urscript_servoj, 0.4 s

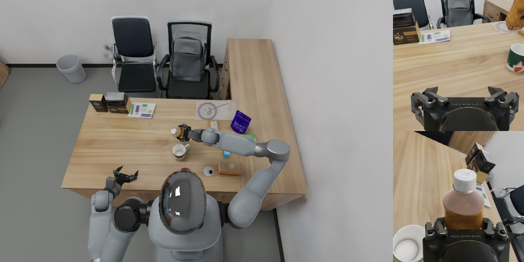R joints 18 53 -72 105 48 -25 -6, 531 78 222, 44 67 -60, 87 -15 48, 67. L joints 128 -71 -75 -135 -28 32 30, 304 357 160, 78 -19 -59, -24 -97 -2, 102. Camera -115 -27 1405, 48 -1 -88, 1 -100 2
servoj([0.3082, 0.9180, -1.2592, 1.8272, 0.8300, -0.4340, -0.0975]) # right
rq_move(88) # right
servoj([2.2355, -1.2347, -1.3060, -2.3564, -0.4883, 0.5504, 0.5244]) # left
rq_move(0) # left

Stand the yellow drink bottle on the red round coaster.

servoj([0.1981, 0.7428, -1.0843, 1.9948, 1.3023, -0.5287, -0.0510]) # right
rq_move(152) # right
